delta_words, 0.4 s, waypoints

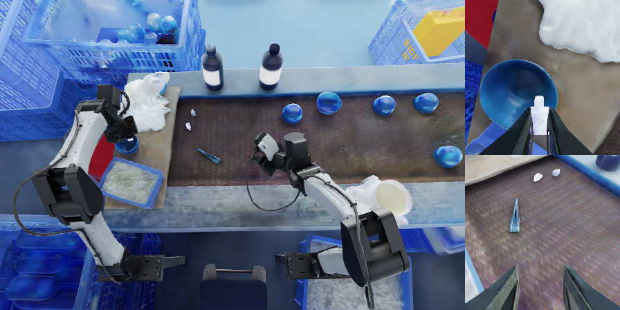R 69 783 317, -67 58 47, 58 0 82, 41. L -398 793 395, -10 98 17, 93 3 37, 16. Camera 918, -2 93 37, 100 2 0

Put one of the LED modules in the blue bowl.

R tipaway 0 open 1 L left 33 down 10 away 5 tipaway 5 close 16
